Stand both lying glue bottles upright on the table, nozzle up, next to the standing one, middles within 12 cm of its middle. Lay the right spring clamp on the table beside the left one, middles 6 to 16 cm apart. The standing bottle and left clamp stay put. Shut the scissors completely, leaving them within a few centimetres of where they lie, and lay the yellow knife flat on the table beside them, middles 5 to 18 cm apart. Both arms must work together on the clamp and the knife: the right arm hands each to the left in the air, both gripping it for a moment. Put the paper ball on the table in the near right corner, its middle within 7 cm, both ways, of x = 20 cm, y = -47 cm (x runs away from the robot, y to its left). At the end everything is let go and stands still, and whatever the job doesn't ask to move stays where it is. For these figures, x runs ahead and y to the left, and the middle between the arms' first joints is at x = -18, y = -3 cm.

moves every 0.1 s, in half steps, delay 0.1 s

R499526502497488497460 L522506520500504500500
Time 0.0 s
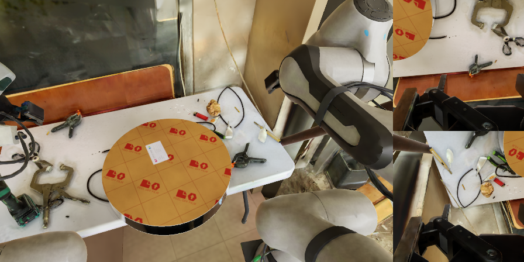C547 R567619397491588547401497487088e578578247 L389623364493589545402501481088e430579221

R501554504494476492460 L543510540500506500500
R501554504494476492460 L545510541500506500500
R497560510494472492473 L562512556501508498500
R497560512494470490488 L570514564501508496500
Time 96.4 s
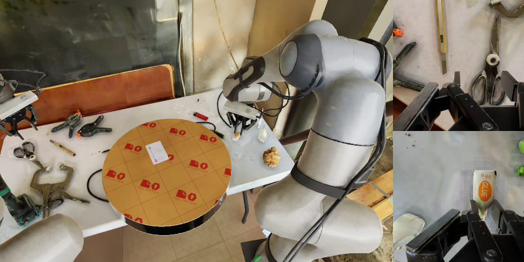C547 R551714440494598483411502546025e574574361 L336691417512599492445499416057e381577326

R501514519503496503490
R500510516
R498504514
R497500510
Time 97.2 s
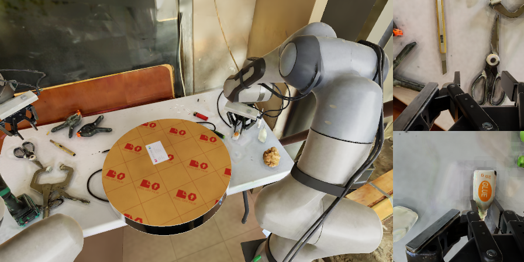C547 R551716443492599485410500544025e574576363 L336691417512599492445499416057e381577326

R499498496
R499498496
R499498496
R499498496
R499498496
R499498496
R501498496
R503498497
R503496497
R502496499
R502496499500500500525
R502496499500500500525
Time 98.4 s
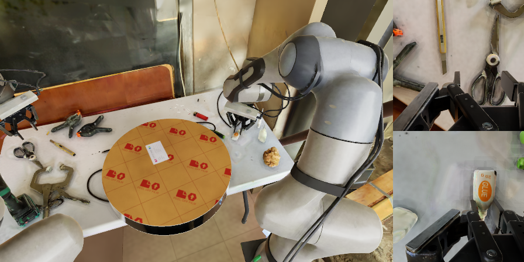C547 R551716443492598484410500544025e574576363 L336691417512599492445499416057e381577326

R501496498500500500525
R501496498500500500518
R501496498500500500505
hold
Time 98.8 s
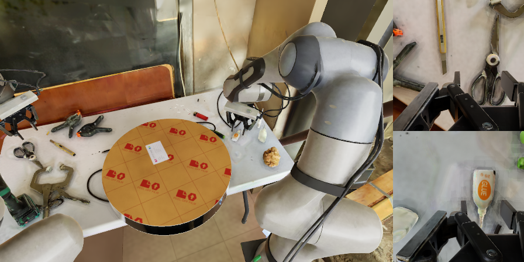C547 R551716443493598484410500544049e574576363 L336691417512599492445499416057e381577326

hold
hold
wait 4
R499498498490500506500
R497494497481500509500
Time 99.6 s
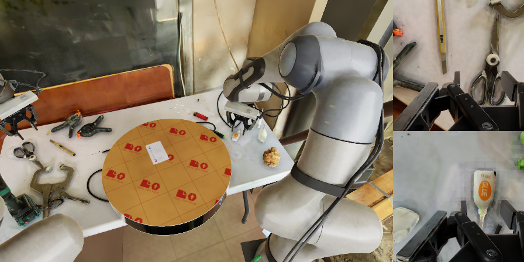C547 R551716442493598483410501544049e574576363 L336691417512599492445499416057e381577326

R494490498471500517500
R488490507465502524500
R484498514462502527500
R480508520461502529500
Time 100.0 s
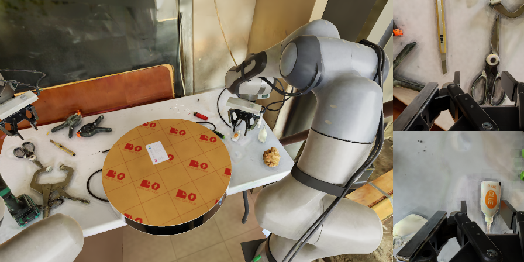C547 R552712438490595469410504543049e575577364 L336691417512599492445499416057e381577326

R478516521459502530500
R476520521459502530500
R475522522463504530500
R477522525470504527500
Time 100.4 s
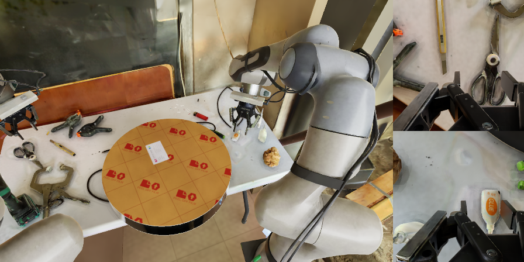C547 R552710436482585450409505542049e578586371 L336691417512599492445499416057e381577326

R479526525480504522500
R483530525489504518500
R484528523496504514500
R485526517497504512500
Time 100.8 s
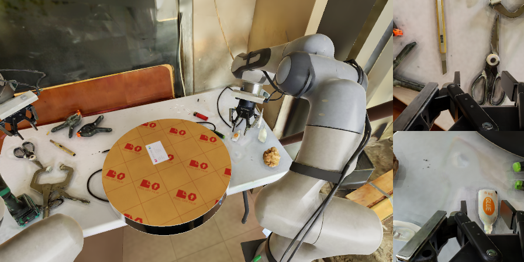C547 R551712438477578442409504542049e580595376 L336691417512599492445499417057e381577326

R486524515499504510500
R486522513499504510500
R488522515499504510500
R488520515499504510500
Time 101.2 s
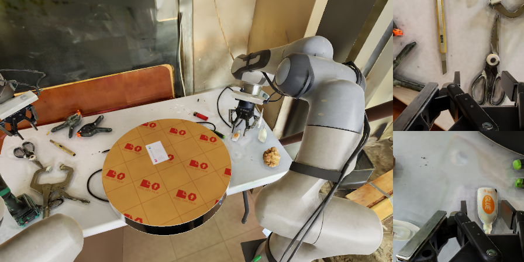C547 R551714438476578442409504542049e580596377 L336691417512599492445499417057e381577326

R488518515499504510500
R488518515500504508500
R488518515500504508500
R488516515500504508500
R490516514500504508500
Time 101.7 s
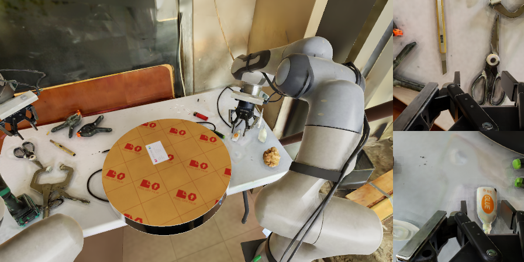C547 R550714438475577442409503542049e580597378 L336691417512599492445499417057e381577326

R493512511500504506460
R498508506499502504460
R499500502499502502460
R500496500500500500467
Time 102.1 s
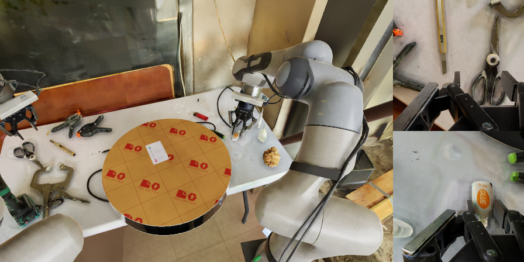C547 R549717440472576442410500544030e581600379 L336691417512599492445499417057e381577326

R501496496500498500474
R499496496501498498474
R499496496501498498474
R502496494
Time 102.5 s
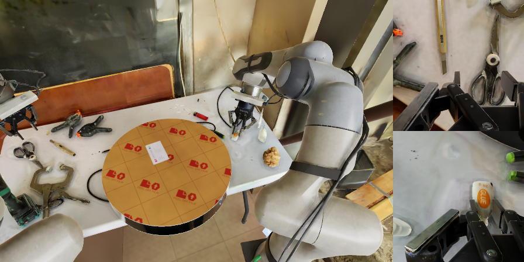C547 R549717440471576442410499544026e581600379 L336691417512599492445499417057e381577326

R503496495
R503498495
R503498495
R503498495
R503498495
R503498495
R503498497
R504498499
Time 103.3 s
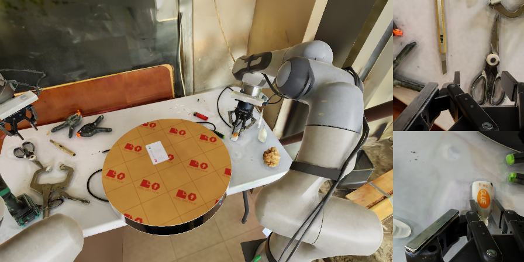C547 R549716440471576442410499544026e581600379 L336691417512599492445499417057e381577326

R504500499
R504502501
R504504501
R504504501
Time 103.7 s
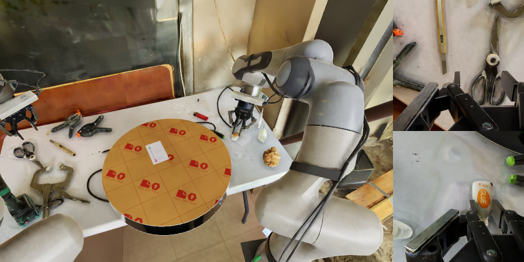C547 R549716439472576442410500543026e581599378 L336691417512599492445499417057e381577326

R501504502
R501502502
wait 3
R501482502510500494490
R500464500521500491490
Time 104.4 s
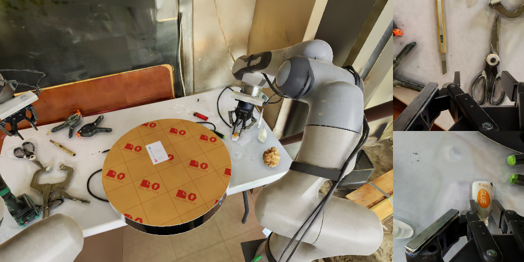C547 R549716439472577442410500543026e581598378 L336691417512599492445499417057e381577326

R501438498533500484490
R503416490541500478490
R507416483539506469490
R508426477534514464490
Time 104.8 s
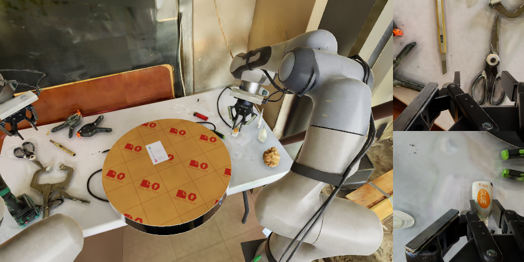C547 R549710443477587456410498543026e579588372 L336691417512599492445499417057e381577326

R510450478527524460490
R511470482523530461490
R515488491521534460490
R517494498518536461490
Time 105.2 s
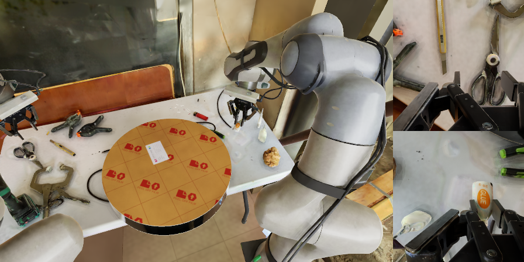C547 R550701442492596472415508552026e573573361 L336691417512599492445499417057e381577326

R516498502518538461490
R515496504517538461490
R515494506517540461490
R513494506516540463490
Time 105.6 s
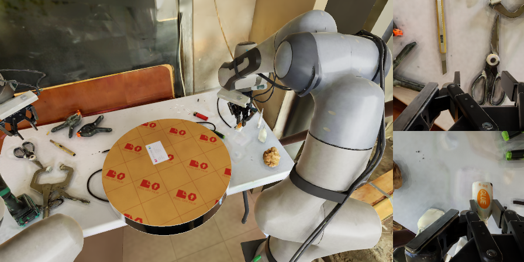C547 R553701442508598481428519567026e569570357 L336691417512599492445499417057e381577326

R514494508518540463490
R514496508518540463490
R514496508516540463490
R515496506516540463490
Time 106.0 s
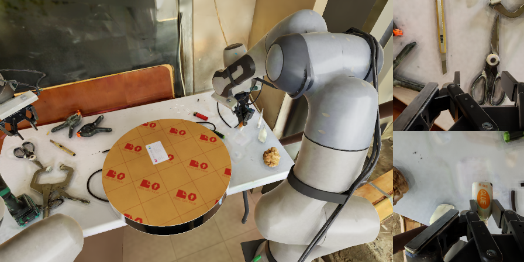C547 R555701443523596487447524581026e564569356 L336691417512599492445499417057e381577326

R517496507515540460490
R516496508515542460490
R517498513515542460490
R516502519515542460490
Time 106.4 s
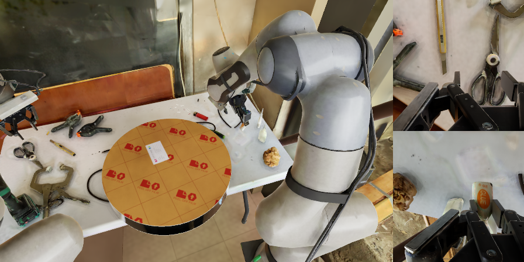C547 R558699442538592489468525591026e560570356 L336691417512599492445499417057e381577326

R515508523515542460490
R514512524513542458490
R514516524513540458490
R514516526515540458490
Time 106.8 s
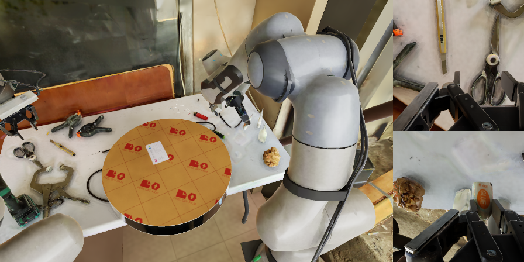C547 R560698442552584486491521597026e555572358 L336691417512599492445499417057e381577326

R514518526516540457490
R514516526516542457490
R514520524516542457490
R514522526516540457490
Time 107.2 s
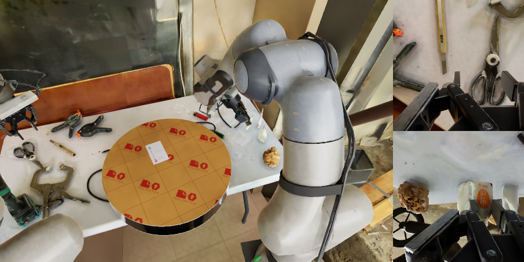C547 R562699443564574481513514598026e549579363 L336691417512599492445499417057e381577326

R510530525512532464490
R506536522509522473490
R503536519505516481490
R502532515504512485490
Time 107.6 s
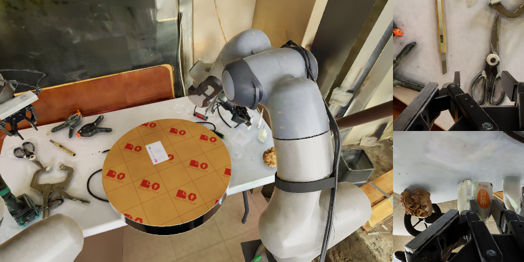C547 R564702445571566475528506596026e544587369 L336691417512599492445499417057e381577326

R503526511504512486490
R501522511504510486490
R500520508503508488490e476538514
R498522506503506490490
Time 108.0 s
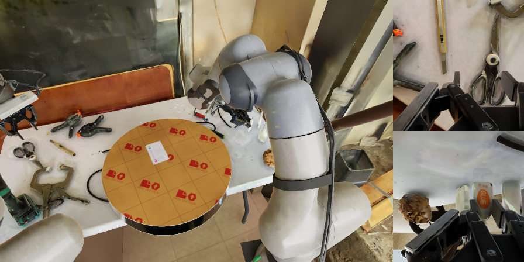C547 R565705446573564474532503595026e543591371 L336691417512599492445499417057e381577326

R495518505502506492490
R491518502501506496490
R491516502501506498490
R491516502501506498490
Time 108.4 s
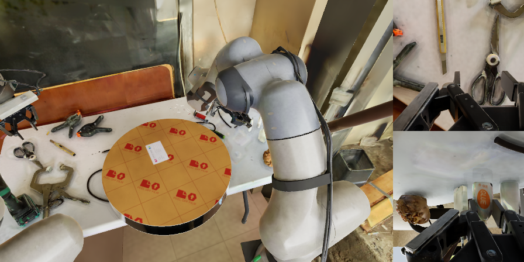C547 R565706446574562474531502595026e541592371 L336691417512599492445499417057e381577326

R491516502501508498490
R491516502501508498490
R492514500501506498490
R494512498
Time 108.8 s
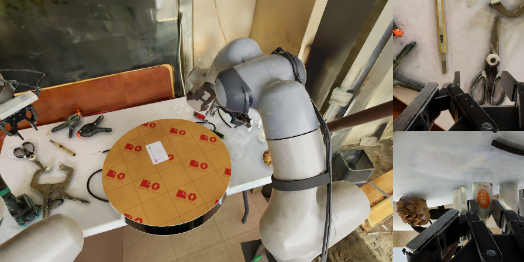C547 R565706446574562474533501595026e541593372 L336691417512599492445499417057e381577326

R495506497
R497500497
R499496498
R501494498
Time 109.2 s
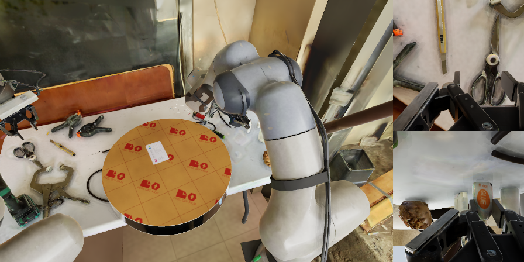C547 R564708446574561473534501594026e540596373 L336691417512599492445499417057e381577326

R502496499
R503496497
R501498496
R501498496
R501498496
R501498496
R501498496
R501502496
R501506496
R501508496
R501510498
R501510498
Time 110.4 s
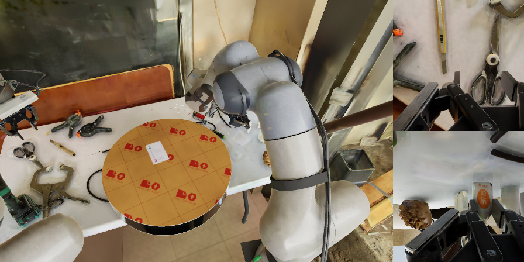C547 R564708446575561472534501594026e540596373 L336691417512599492445499417057e381577326

R498510499
R498510499
R498510501
R498510501499500502523
R499508502499500502523
R499508502499500502523
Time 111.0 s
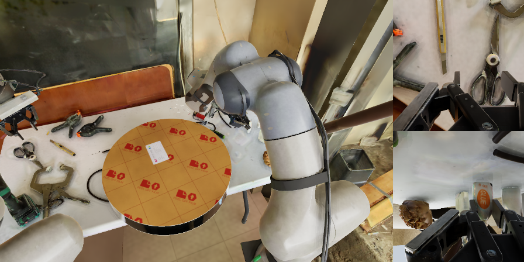C547 R564708446574561472535501594030e540596373 L336691417512599492445499417057e381577326

R499508502500500500516
R499508502
R499508502
R499506504
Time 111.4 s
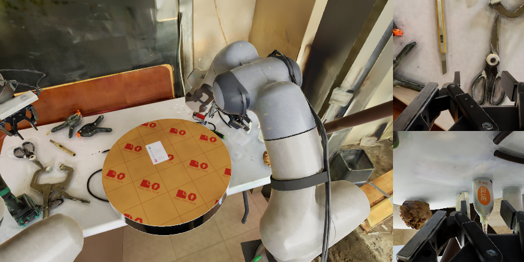C547 R564709446574561472535501594049e540596373 L336691417512599492445499417057e381577326

R499504504
R499502504
R499500504
R499498504
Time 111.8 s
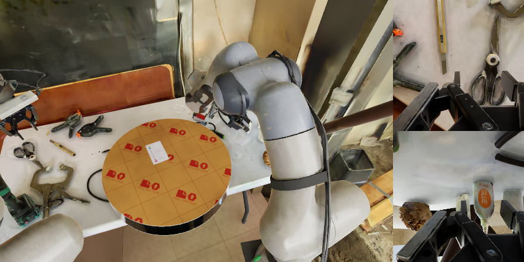C547 R564709446574561472534501594049e540596373 L336691417512599492445499417057e381577326

R499498504
R485476509
R474454514
R456422517
R442396516
R434378516
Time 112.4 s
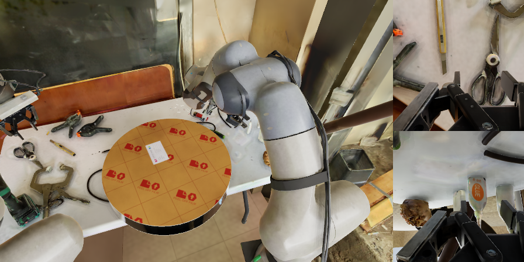C547 R561704449574561473535499594049e539596373 L336691417512599492445499417057e381577326

R432370513
R444382510
R453398506495498503500
R473434501494498500500
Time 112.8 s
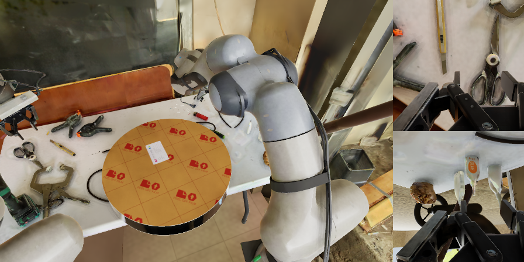C547 R551688452574561473535498594049e537594371 L336691417512599492445499417057e381577326

R488462497494498500500
R500482492494498500500
R503490490494498500500
R503492488494498500500
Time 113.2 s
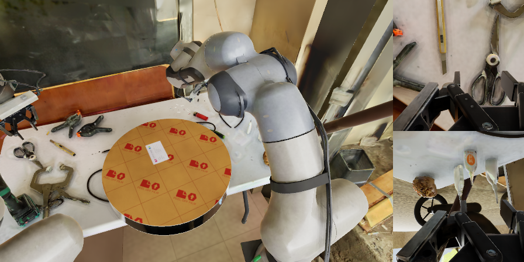C547 R548682453574562473535498594049e536594370 L336691417512599492445499417057e381577326

R503492488494498500500
R503492490
R502492492
R502492494
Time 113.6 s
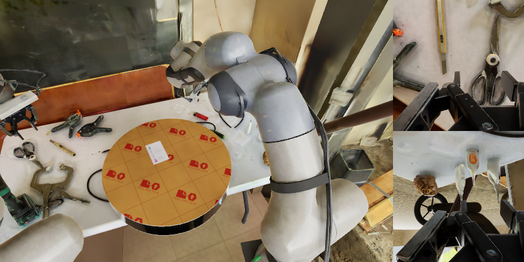C547 R548682453574561472534501594049e536594370 L336691417512599492445499417057e381577326

R501492496
R501494496
R501494496
R503496497
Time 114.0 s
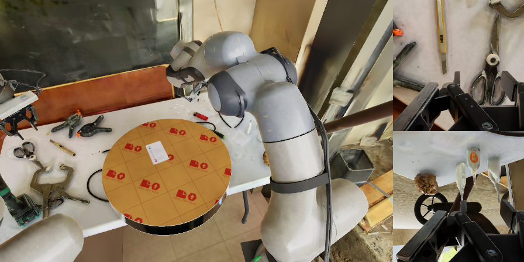C547 R548682452574561472534501594049e536593370 L336691417512599492445499417057e381577326

R502498499
hold
hold
hold
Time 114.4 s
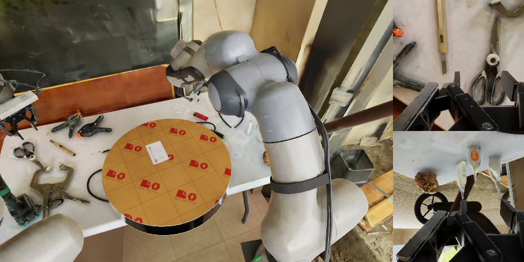C547 R549681452574561472534501594049e536593369 L336691417512599492445499417057e381577326

hold
hold
hold
hold
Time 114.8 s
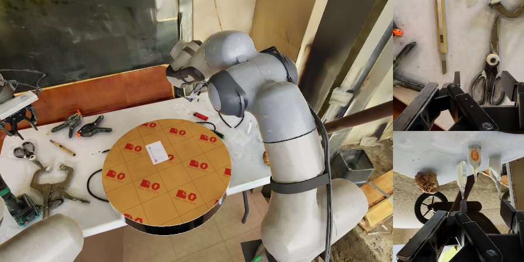C547 R549681452574561472534501594049e536593369 L336691417512599492445499417057e381577326

hold
hold
hold
hold
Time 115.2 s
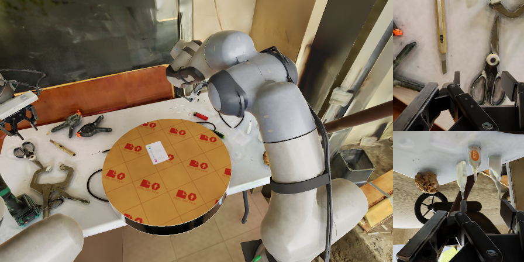C547 R549681452574561472534501594049e536593369 L336691417512599492445499417057e381577326

hold
hold
hold
hold
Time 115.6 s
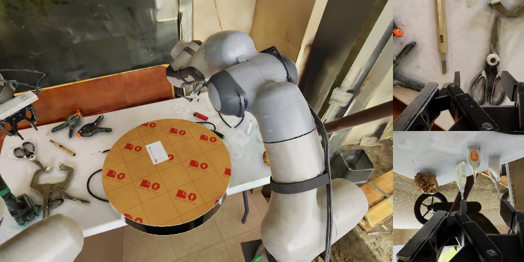C547 R549681452574561472534501594049e536593369 L336691417512599492445499417057e381577326

done
